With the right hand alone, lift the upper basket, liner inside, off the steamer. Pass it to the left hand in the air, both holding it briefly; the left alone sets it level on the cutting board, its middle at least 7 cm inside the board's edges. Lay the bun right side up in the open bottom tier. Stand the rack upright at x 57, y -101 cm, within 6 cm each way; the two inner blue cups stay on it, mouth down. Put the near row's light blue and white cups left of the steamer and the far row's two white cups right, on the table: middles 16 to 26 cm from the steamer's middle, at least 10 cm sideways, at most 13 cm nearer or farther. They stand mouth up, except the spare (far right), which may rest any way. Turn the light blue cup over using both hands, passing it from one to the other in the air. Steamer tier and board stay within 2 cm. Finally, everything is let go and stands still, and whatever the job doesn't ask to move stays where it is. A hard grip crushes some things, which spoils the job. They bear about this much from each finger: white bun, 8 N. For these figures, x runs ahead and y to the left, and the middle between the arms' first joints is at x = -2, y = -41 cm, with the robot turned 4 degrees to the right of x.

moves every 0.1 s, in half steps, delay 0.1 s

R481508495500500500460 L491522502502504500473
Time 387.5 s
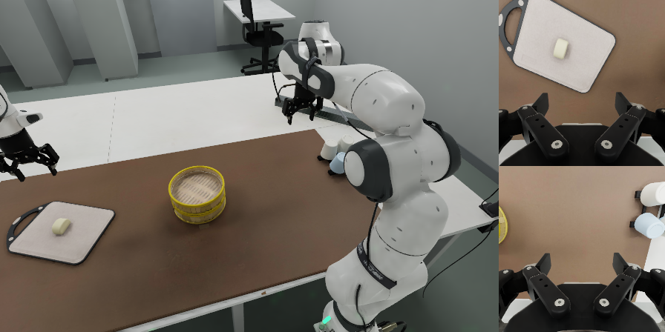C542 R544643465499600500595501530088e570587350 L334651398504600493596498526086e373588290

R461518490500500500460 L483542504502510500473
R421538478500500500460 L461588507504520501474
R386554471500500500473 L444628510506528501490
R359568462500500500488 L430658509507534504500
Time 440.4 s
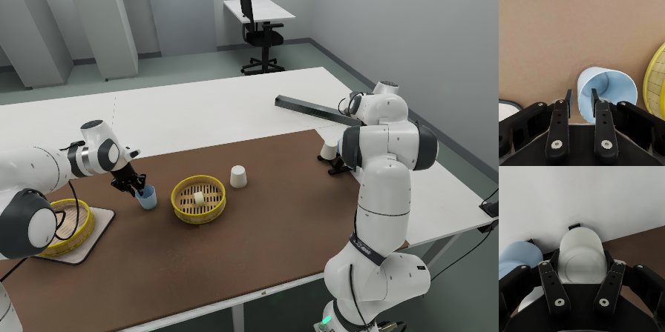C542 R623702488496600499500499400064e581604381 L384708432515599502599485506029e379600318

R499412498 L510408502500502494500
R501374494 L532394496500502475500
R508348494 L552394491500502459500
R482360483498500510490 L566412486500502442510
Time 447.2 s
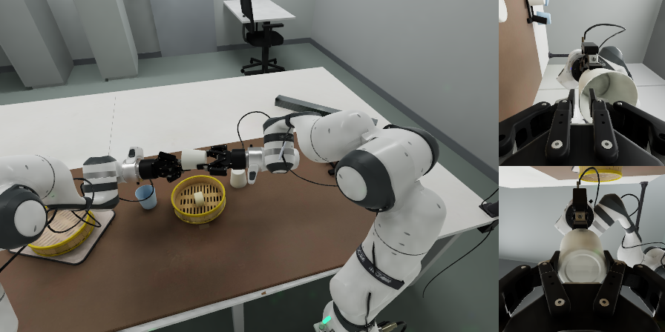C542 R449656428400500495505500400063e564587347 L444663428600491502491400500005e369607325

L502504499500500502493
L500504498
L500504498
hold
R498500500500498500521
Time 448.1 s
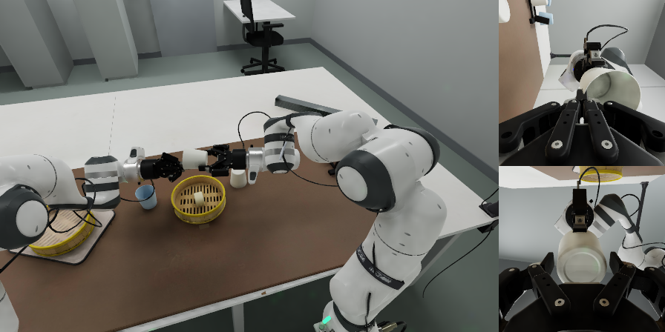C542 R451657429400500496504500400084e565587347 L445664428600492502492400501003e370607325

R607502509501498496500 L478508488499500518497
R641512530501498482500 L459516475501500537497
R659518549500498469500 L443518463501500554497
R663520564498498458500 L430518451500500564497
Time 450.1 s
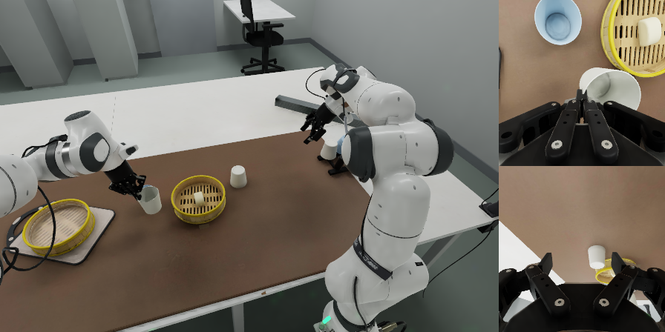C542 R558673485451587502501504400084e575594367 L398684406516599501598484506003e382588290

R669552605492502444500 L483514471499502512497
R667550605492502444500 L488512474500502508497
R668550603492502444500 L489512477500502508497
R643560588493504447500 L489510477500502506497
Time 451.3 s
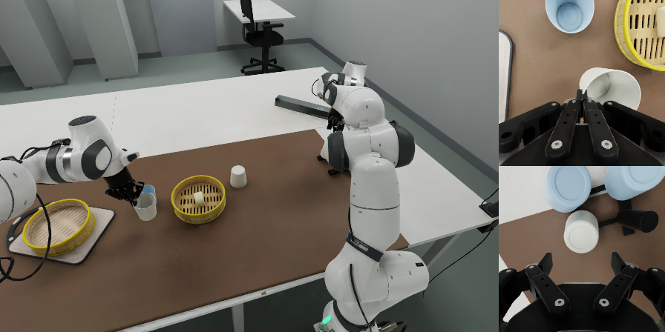C542 R593689508494600502502502400084e574612389 L395686402511599500599489505003e382587286

R522510502497504487500 L501500504
R516510504497502489500 L503500505
R509510504498500491500 L503500505
R505508505 L501500504
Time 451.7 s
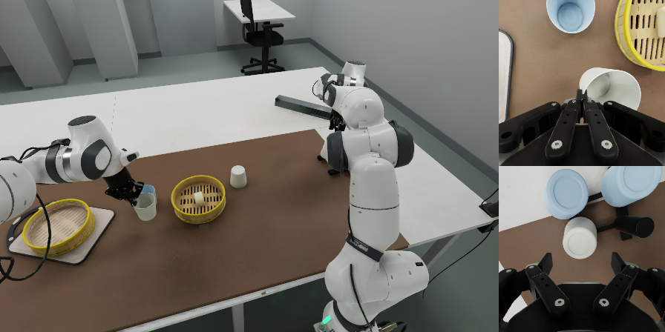C542 R595690508499600501501501400084e574612390 L396686402511599500599489505003e382587286

R505506505 L501500504
R503502503 L501500504
L501500504
L501500504
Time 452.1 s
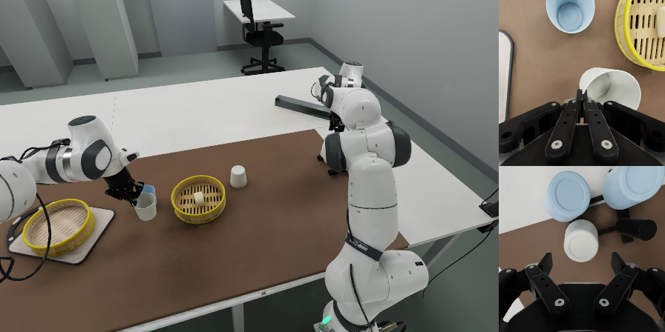C542 R595691508500600500501500400084e574613390 L396686402511599500599489505003e382587286

L501500504
L501500504
hold
hold
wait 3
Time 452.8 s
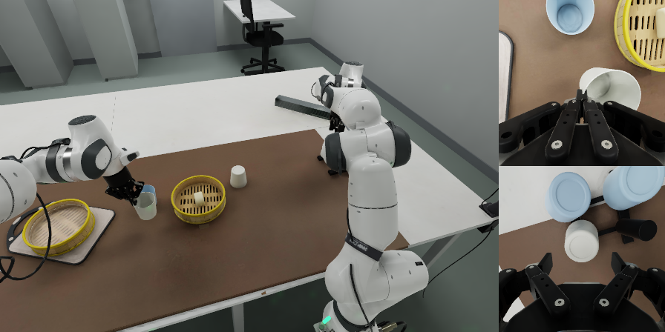C542 R595691508501600501501501400084e574613390 L396686403511599500599489505003e382587286

hold
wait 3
R500516498 L500516494503500497497
R499534498 L501532490504500493497
R499560498 L500564485506500491497
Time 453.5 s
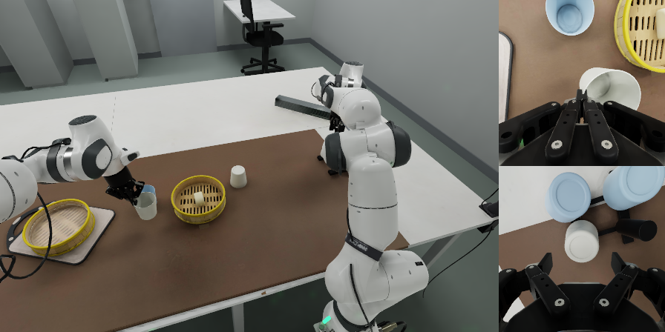C542 R596692508501600501501501400084e573613391 L396688403511599501599489505003e382587287

R497580497 L501590482509500488497
R496584499 L503600482507500487497
R496580501 L500598484506500491497
R496562501 L501578488504500493497
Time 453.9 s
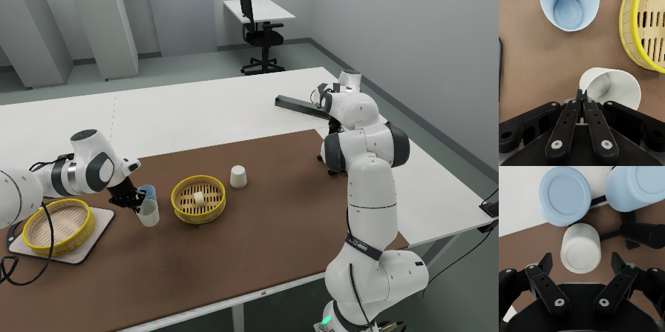C542 R596702508501600501500501400084e573614391 L396700401514599503599486505003e382587289

R494546500 L502560492503500495497
R494528500 L503544495503500495497
R494514500 L503534495505500495497
R493508502 L505522495505500495497
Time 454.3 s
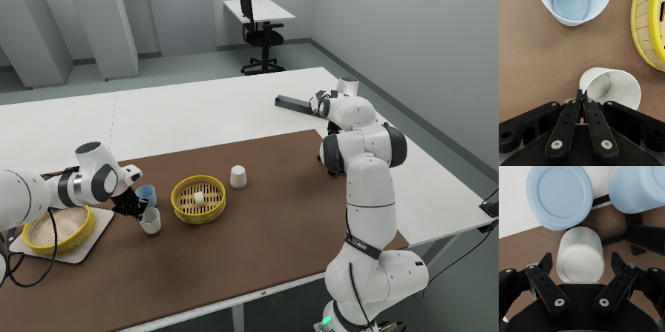C542 R596707508502600500500500400084e573616392 L395707401514599502599486505003e381588293

R493506502 L506514493505500495497
R493508502501498504460 L506506493503500495497
R493508502501498504460 L506504493503500495497
R493508502501498504460 L506504491503500495526
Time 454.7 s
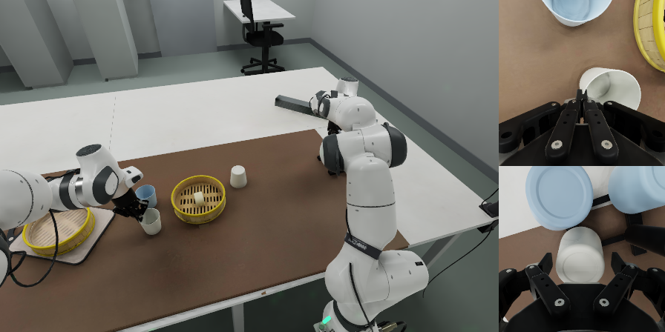C542 R596707508502600500500500400066e573616392 L395708401514599503599485505003e381589294

R493508502501498504460 L506502491503500495526
R492492500501500504460 L504486493503500497526
R490476498499500504460 L502466492502500499514
R492448498500500502460 L501432494503500497500
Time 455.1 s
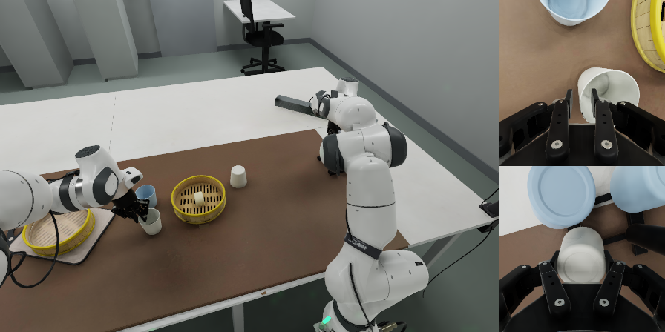C542 R596707508501600501501501400063e573615392 L396708402516599504599484505029e381588292

R493418496 L503404495
R491374494 L519392505502502478500
R496342491 L535392515500502461500
R477350476498502508490 L546412528500502444510
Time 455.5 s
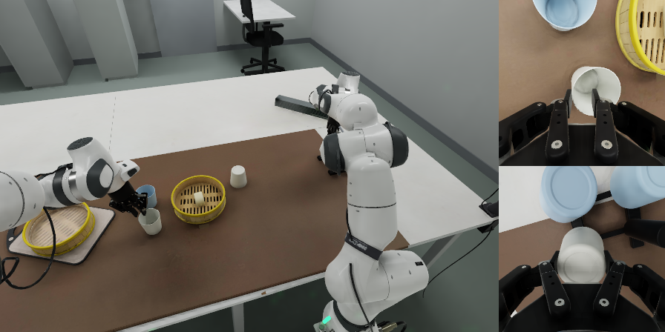C542 R594695509499600502502502400063e573613390 L399696402525597506597474505029e381587289

R458370462497502514490 L552432538500504436510
R414412439495504526490 L557446545501504432509
R378442421494504538490 L559454552499504430500
R353462405493504544490 L562458557498504427500
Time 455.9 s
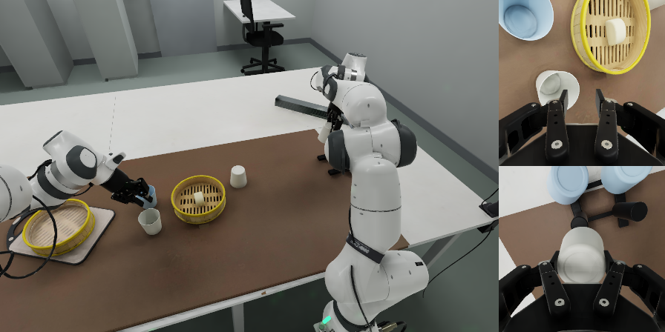C542 R584679505488599502503503400063e574607385 L408686406557582508582443503040e379588291

R342470390492504547490 L563458561498506427500
R340468383492504547490 L563456561500506426500
R342466381494504548490 L561454561500506426500
R344466384496504548490 L561452561500506426500
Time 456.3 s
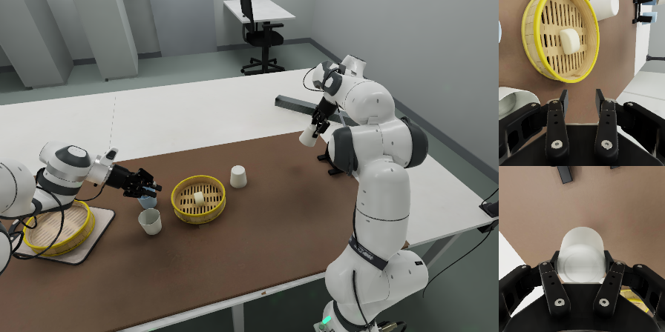C542 R557676491461592499503500400063e573599374 L419679414586550508550414502040e375592302

R346466384496504548490 L559450559500506426500
R348468385498502547490 L560450557502506426500
R352468386498500547490 L560450557502506426500
R351470388498500547490 L556454549502508435500
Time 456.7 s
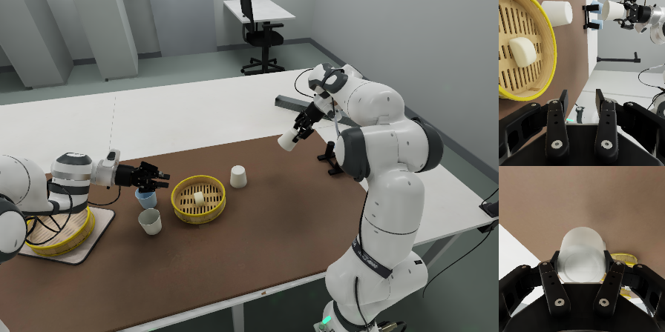C542 R533672478439579497503499400063e572592363 L428672422598516508516401501040e371598314

R353470388498500547490 L548456545503508441500
R355470391498500547490 L536462536504506453500
R354468393498500547490 L526466529503506464500
R354468393499502545490 L512472518502506478500
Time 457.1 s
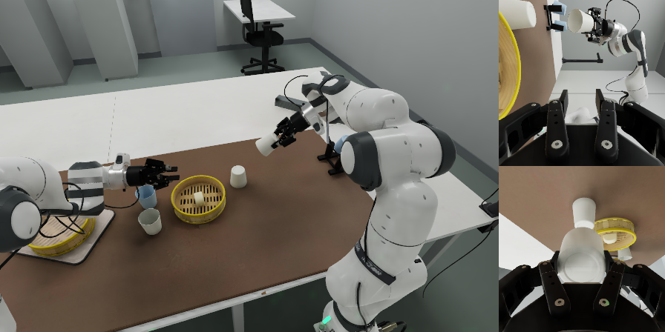C542 R512668466423564496504499400063e572589355 L434670426600495508495400500040e369604322

R356466395499502545490 L506476510502506486500
R356466393499500545490 L501478504502506490500
R358464393498500547490 L500478502502504492500
R359464398498500547490 L501482502502504492500
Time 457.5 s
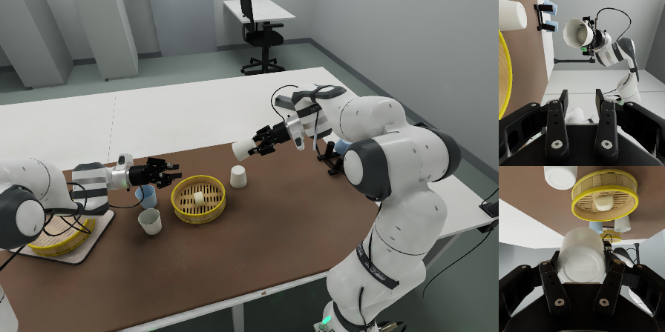C542 R485664451408539495504499400063e570587349 L434669427599492507492400500040e368606324

R358466400499500545490 L502482500501504494500
R360464402499500545490 L501488502501504494500
R361464405501500546490 L501494502
R377466415500500539490
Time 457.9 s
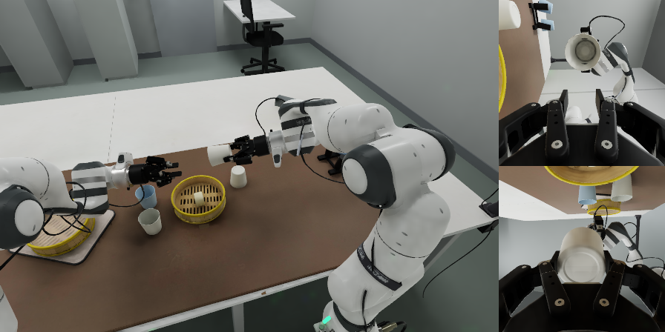C542 R463661438401517496504499400063e567587347 L434666427599489505489401499040e368606324

R393468425499498535490
R421472445499498529490
R442474462500496525490
R466480479500496516490
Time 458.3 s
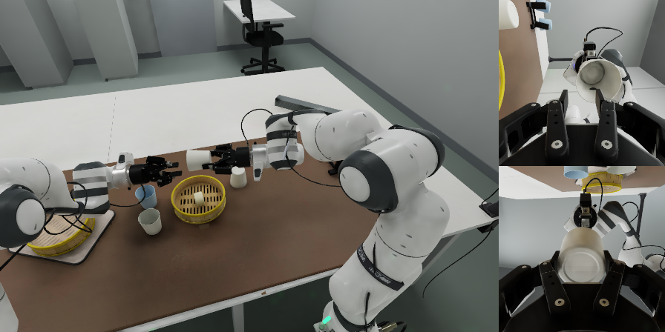C542 R452659429400505496504500400063e565587346 L434667428599488505488401499040e367607325

R482484489499498512490
R489484495499498510490
R489482493500498508490
R489482493500496508490
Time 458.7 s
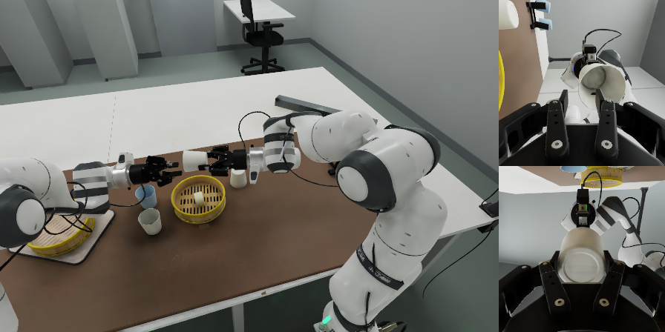C542 R450658429400503496504499400063e564587347 L434667428599488505488401499040e367607325

R490484491500496508490
R491486494500498506490
R494492499
R496496499
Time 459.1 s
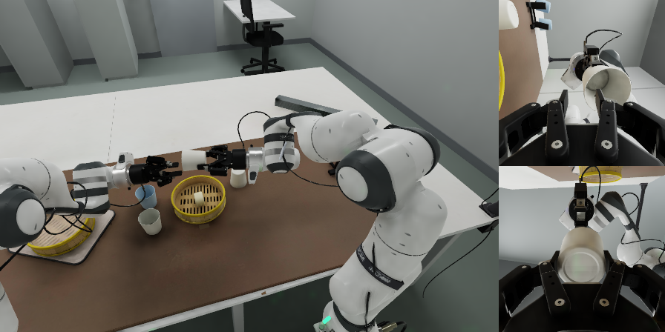C542 R449657428400500495505500400063e564587347 L434667428599488505488401499040e367607325

hold
hold
hold
hold
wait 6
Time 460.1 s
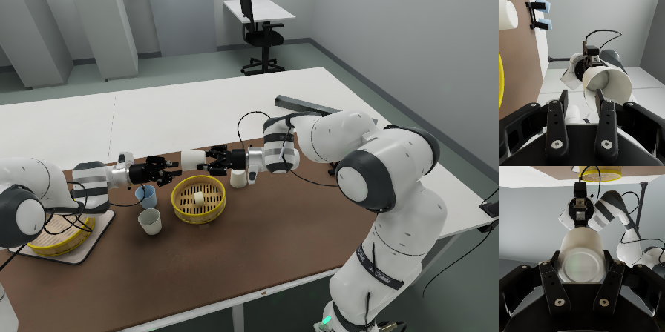C542 R449656428400500495505500400063e564587347 L435666427599489505489401499040e368606324

hold
L506496493497498503500
L513488491498496508500
L535486492498496508500
L558488498499496506500
L562492501
L556496506
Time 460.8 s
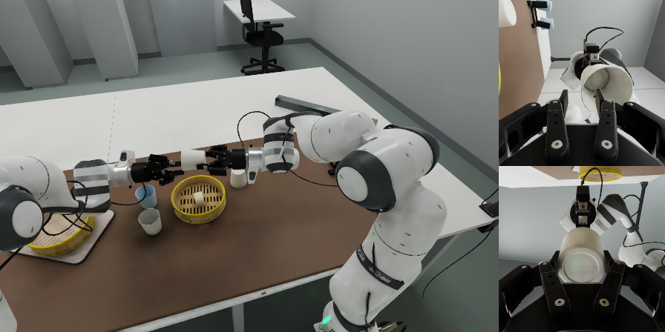C542 R449656428400500495505500400063e564587347 L440664426600492505492400499040e369605323

L535498509499494498500
L515498512497492497500
L505498512497492497500
L501496513499492498500
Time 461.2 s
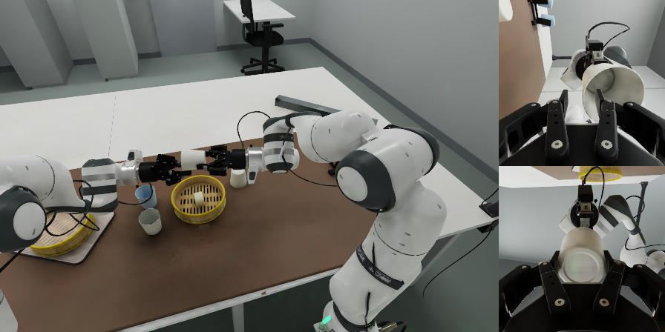C542 R449656428400500495505500400063e564587347 L444665426600493504493400499040e371604322

L503496511499494498460
L503494511499494498460
L504496509499494498462
L505498505499496498478
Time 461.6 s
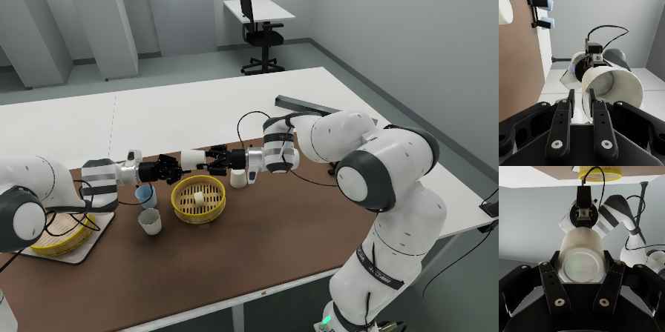C542 R449656428400500495505500400063e564587347 L444664427599492507492400500005e371604322

L504500501500498500493
L504502499
L504502499
L504502499
